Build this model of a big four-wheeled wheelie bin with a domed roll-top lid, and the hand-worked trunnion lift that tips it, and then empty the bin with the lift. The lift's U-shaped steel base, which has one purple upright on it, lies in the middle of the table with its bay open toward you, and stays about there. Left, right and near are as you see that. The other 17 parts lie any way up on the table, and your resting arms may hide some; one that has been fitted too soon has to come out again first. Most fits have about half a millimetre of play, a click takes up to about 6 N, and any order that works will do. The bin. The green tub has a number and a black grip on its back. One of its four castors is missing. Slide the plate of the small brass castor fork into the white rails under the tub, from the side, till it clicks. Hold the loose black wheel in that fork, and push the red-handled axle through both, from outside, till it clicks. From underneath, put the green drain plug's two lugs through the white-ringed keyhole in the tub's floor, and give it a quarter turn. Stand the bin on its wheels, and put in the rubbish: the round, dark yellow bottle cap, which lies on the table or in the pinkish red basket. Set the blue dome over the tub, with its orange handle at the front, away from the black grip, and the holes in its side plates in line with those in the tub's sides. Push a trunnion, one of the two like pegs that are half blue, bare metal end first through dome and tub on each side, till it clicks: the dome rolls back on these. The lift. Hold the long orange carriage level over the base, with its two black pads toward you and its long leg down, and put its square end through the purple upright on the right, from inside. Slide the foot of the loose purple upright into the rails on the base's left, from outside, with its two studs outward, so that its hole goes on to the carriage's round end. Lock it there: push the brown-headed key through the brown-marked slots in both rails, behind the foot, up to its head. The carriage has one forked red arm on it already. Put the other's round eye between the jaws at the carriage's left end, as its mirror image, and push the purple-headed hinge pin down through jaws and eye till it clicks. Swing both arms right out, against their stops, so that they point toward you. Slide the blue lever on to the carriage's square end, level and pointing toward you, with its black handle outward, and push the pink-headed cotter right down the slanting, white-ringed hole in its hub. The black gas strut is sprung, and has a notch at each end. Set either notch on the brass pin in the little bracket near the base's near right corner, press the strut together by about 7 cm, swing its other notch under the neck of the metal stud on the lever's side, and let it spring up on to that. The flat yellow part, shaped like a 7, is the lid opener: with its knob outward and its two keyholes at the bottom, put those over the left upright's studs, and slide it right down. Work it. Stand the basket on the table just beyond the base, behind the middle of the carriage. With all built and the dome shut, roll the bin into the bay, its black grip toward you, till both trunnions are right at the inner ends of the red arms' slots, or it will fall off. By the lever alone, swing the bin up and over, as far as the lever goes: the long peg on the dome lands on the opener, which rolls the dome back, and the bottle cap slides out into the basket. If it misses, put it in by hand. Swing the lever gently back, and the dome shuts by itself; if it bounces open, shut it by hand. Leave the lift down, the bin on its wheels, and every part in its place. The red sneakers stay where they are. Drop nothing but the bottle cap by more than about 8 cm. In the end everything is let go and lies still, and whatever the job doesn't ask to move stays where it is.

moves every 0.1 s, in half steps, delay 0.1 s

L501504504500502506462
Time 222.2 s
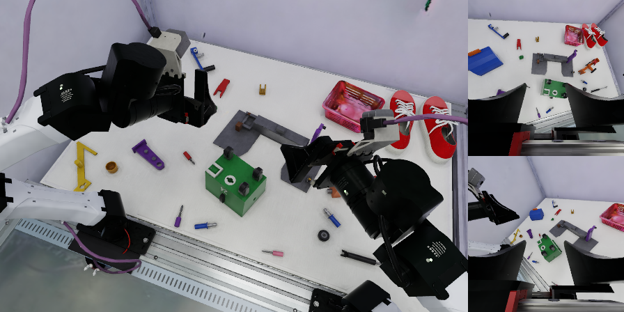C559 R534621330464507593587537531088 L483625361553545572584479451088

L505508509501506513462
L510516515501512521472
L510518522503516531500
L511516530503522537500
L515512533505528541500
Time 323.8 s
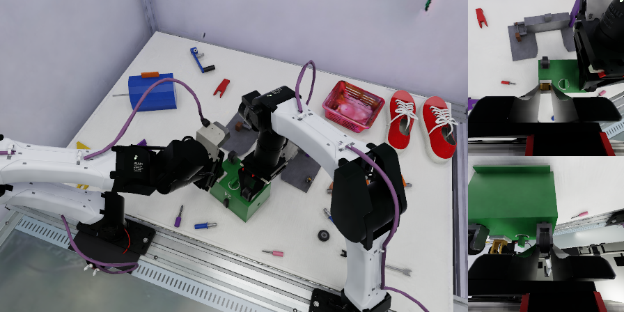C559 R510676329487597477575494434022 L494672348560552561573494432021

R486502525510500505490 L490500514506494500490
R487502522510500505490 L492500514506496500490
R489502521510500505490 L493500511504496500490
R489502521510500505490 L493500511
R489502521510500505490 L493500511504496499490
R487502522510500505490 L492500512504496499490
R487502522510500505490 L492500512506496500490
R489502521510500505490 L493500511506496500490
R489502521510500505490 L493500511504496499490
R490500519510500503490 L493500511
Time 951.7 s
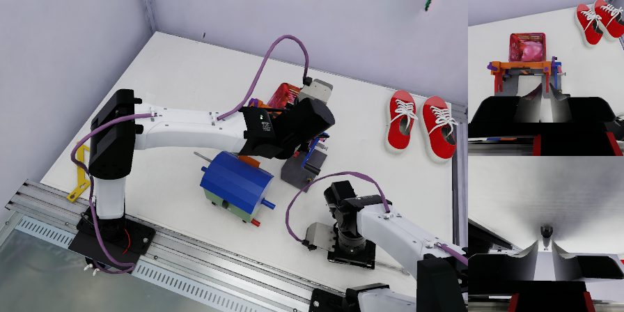C559 R584701295526596491529501596030 L545657366547548574585498447016

R496502506
R497502503
hold
hold
hold
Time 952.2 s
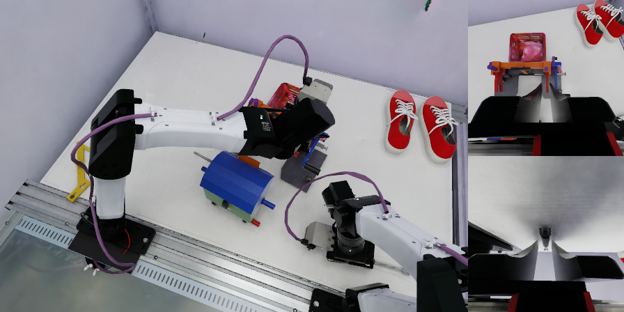C559 R583701295527596492530499595030 L545657366547548574585498447016

R500500500498500501490
R501500502498500501490
R501500502498500501492
hold
R499500503499500503480
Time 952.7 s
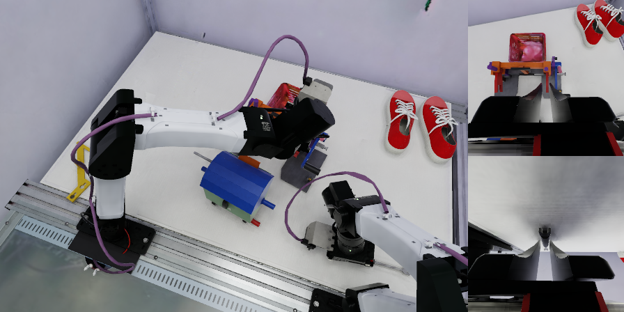C559 R583701296527596493530499595021 L545657366547548574585498447016

R499500503499500503480
R499500503499500503488
R498500501499500503489
R498500501499500503489
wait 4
R498482501
R498464501
R498434501
R501410502
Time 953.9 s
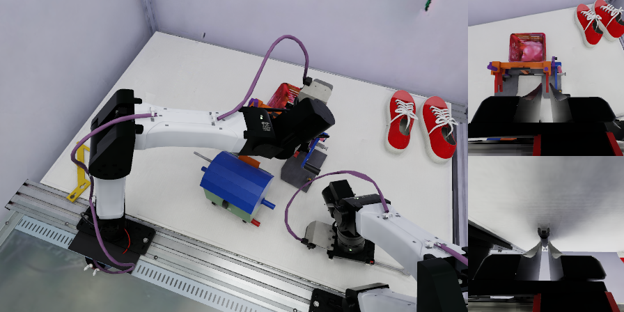C559 R583698296526596493530499595013 L545657366547548574585498447016

R501418497
R498420490493504511490
R494424485489508521490
R491430493491514533490
R485440501495516543490
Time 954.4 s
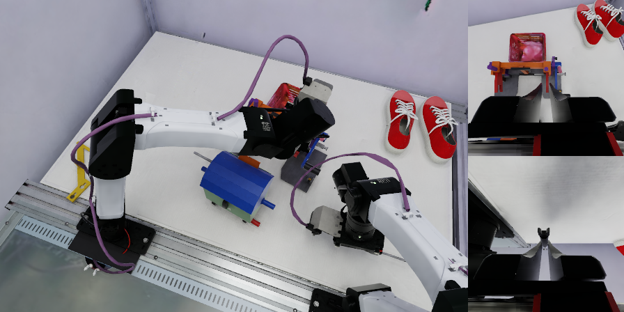C559 R583684299519598494536499593013 L545657366547548574585498447016

R480456503494514547490
R475462507496512551490
R469466520499510554490
R466466530502512555490
R466470539506512555490
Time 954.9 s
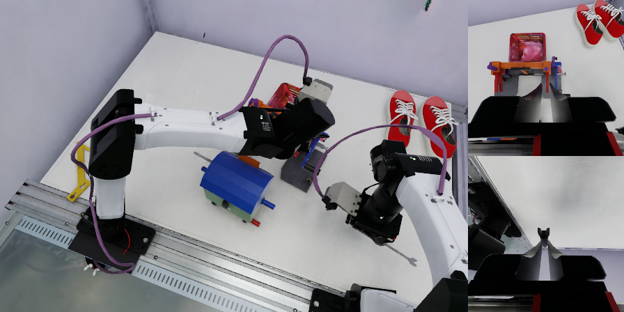C559 R582677302495600493547508588013 L545657366547548574585498447016

R465472543508512555490
R463474550512514555490
R462472557515514556490
R459470567517514556490
R460470575519514557490
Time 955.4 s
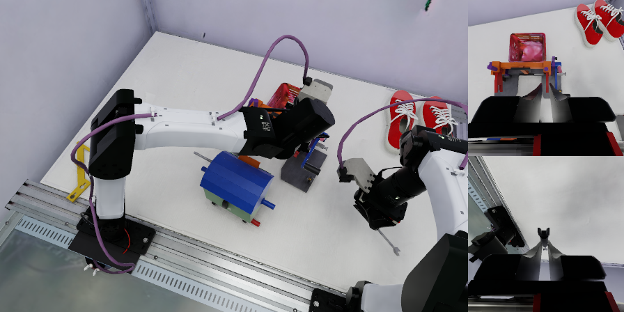C559 R579674313464593501554520582013 L545657366547548574585498447016

R458468582523516555490
R460466586526518557490
R461460594528518556490 L506498483506502498500
R464456603531518554490 L511496466511502496500
R470452608533520552490 L513490439519500493500
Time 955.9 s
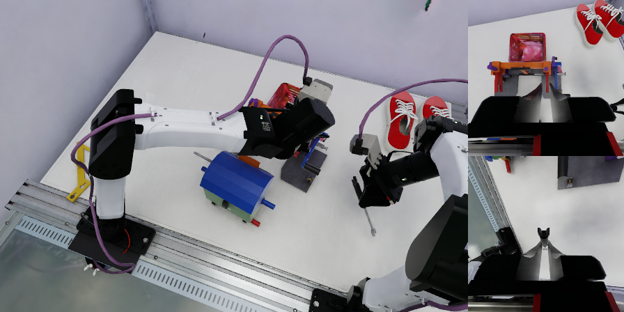C559 R575672327440579514556528578013 L545657366547548574585499447016

R474450606534520551490 L516484419525500488500
R478452583529518542490 L514476430523500487500
R473454585528516541490 L506480438523496483500
R466454590528516539490 L501484446524494480500
R463454593528514539490 L496488450523492481500
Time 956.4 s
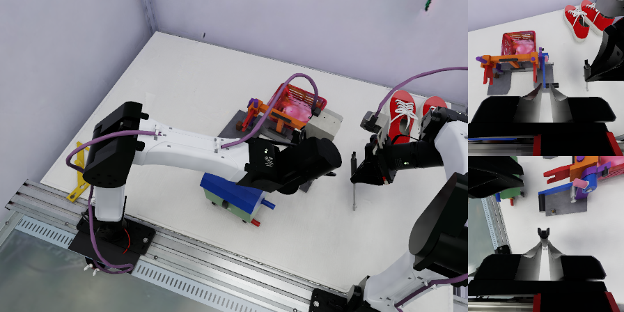C559 R573669341427562530557531576013 L547659351551538577583502444016

R457454600528512541490 L493496443522494479500
R450450598526508541490 L493496443519494478500
R453452584525504538490 L489498459516492481500
R457448574524502536490 L488494468513492482500
R462446564521500533490 L490492474511492483500
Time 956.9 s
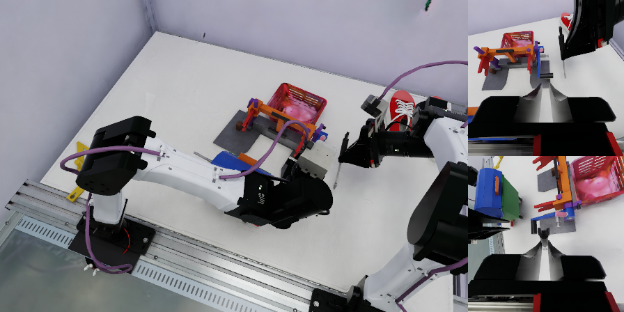C559 R568667354420546540557533575013 L546662340553527581583502445016

R466448556520498531490 L487500477510494486500
R465462543519496527490 L486502475508496488500
R469472531517496523490 L488502479507496491500
R472478521514496520490 L490498485506496493500
R473488508511496517490 L491496488506496493500
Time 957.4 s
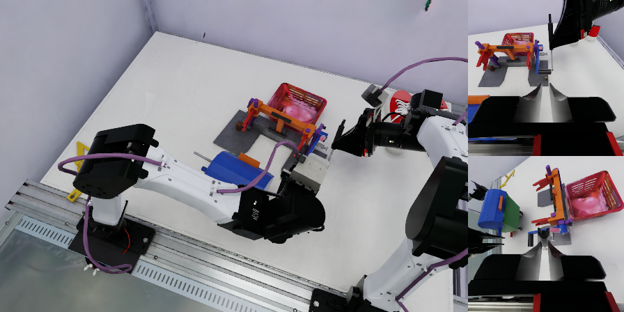C559 R565665361417535544555533577013 L545663336553521582584499446016

R475492503508494516490 L490500491505496496500
R478496498508494514490 L490502491
R478488500509494512490 L493502492
R480490497506494511490 L493502494
R480490497506494511490 L493502494
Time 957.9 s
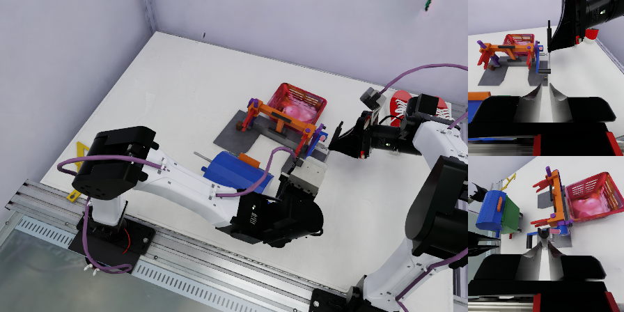C559 R564667361417533544554534577013 L544663335553519583585498447016

R480488497506494511490 L493504494
R480486497506494511490 L493504494
R480484499506494511490 L493504494
R480482499506494511490 L494504496
R480482499506494511490 L494504496
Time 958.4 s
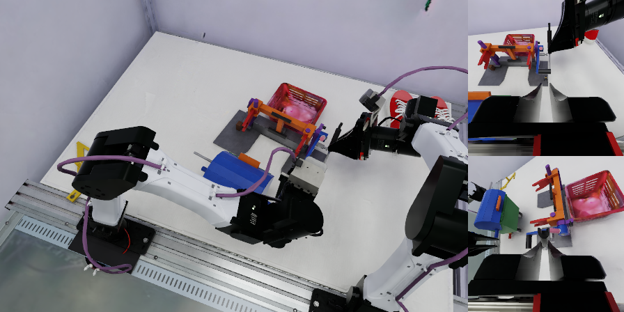C559 R564668361417533544554534577013 L544663335552519583585498447016

R480482499506494511490 L496502495
R480482497506494511490 L497500497
R480482497506494511490 L497500497
R480482497504494511490 L497500497
R480480497504494511490 L497500497
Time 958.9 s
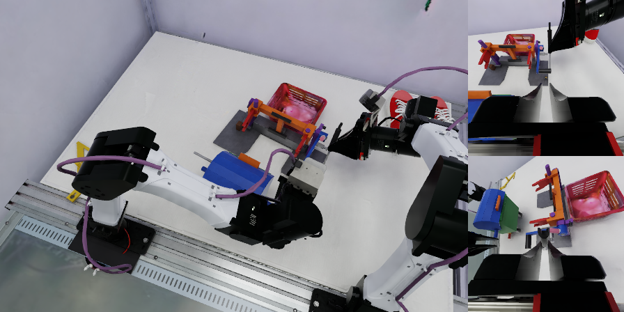C559 R564668361417533545554533577013 L544663335552518583585498447016

R480480497506494511490 L497500497
R480480497506494511490 L497500497
R480480499506494511490
R480480497504494511490
R480480497504494511490
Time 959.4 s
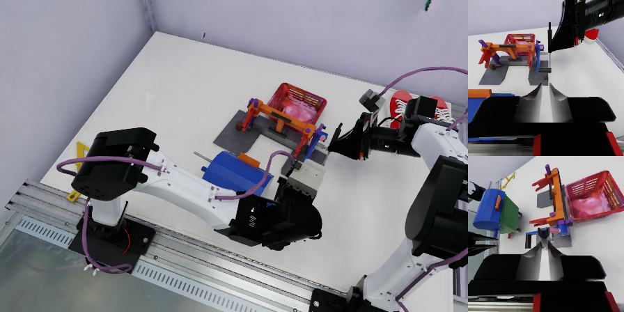C559 R564668361417533545554533577013 L543663335552518583585498447016

R480480497504494511490
R480480497504494511490
R480478497504494511490
R482480498505494509490
R489486500505496507490
R494488500
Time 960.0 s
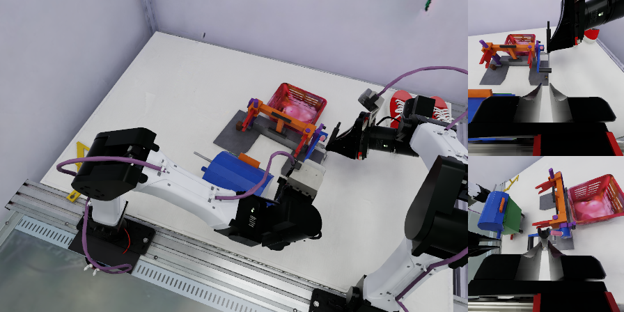C559 R562667361415530543552535578013 L543663335552518584585498447016

R496490500
R496490500
R496492500
R496492500
R496494500
R496494500
R493498498
R492500497
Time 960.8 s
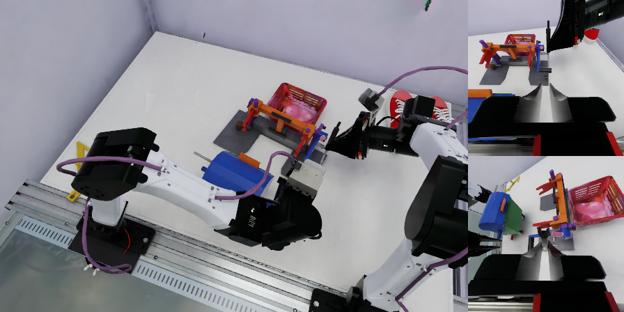C559 R562667361415529543551534578013 L543663335552518584585498447016

R490504495504498505490
R490502495504498505490
R488500496504498505490
R490498497506498504490
R491494499506498504490
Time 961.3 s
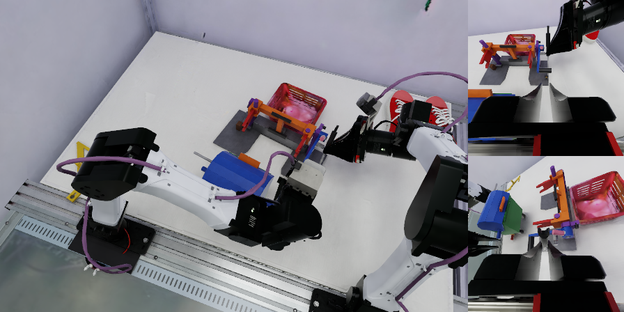C559 R561670360414528543551536578013 L543663335552518584585498447016

R494492500506500504490
R494488500505500502490
R494488500505500502490
R494484500507498502490
R496484501506498500490
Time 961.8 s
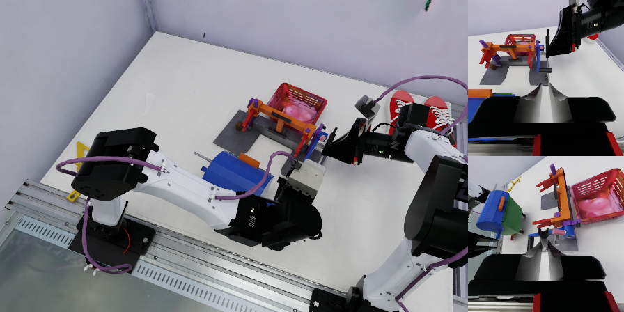C559 R560671360414527543551537578013 L543663335552518584585498447016

R496484500506498500490
R496484500506498500490
R496484500506498500490
R496482500506498500490
R496484500506498500490
R496484500506498500490
R497484499506498500490
R497484499506498500490
R497484499506498500490
R498484501506498500490
R497484499506498500490
R498484501506498500490
R498484501506498500490
R498484501506498500490
R498484501506498500490
R498486501506500500490
R498486501
R498486501
R500490500
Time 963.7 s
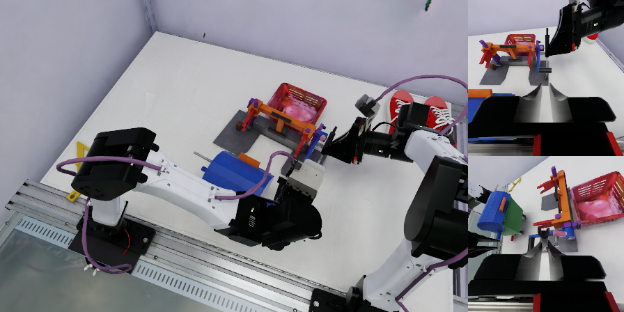C559 R560669360414526543550536579013 L543663335552518584585498447016

R499494498
hold
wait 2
R500498500
R498500501
hold
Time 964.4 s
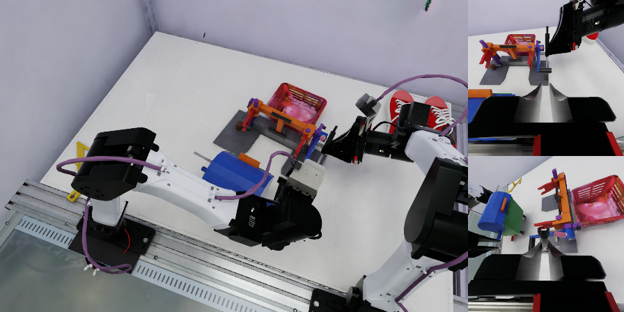C559 R560669360414526543550535579013 L543663335552518584585498447016

hold
R500502500
R499504498
R499508498
R499510496
